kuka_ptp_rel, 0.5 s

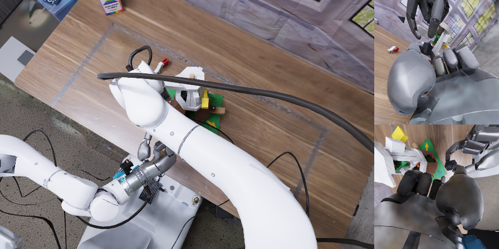R joints 49 -24 -103 -109 8 -21 60, 439 38 249, -24 -50 -84, -73 -47 49, 39, tips -39 -142 238, -37 -190 240, -13 -152 139, 9 -147 136, 26 -157 126. L joints 31 41 83 -142 156 -46 -60, 427 18 217, 90 40 19, 43 -89 -15, 25, tips -35 142 237, -35 177 238, -12 143 142, 9 141 144, 23 151 131. Camera 318 -134 956, 20 11 -97, 48 -88 0

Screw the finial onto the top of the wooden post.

R: PTP_REL {A1 0.32, A2 -1.82, A3 -2.66, A4 -3.36, A5 -0.36, A6 -1.11, A7 -2.94}
R: GRIP(41.7)
L: GRIP(0.0)
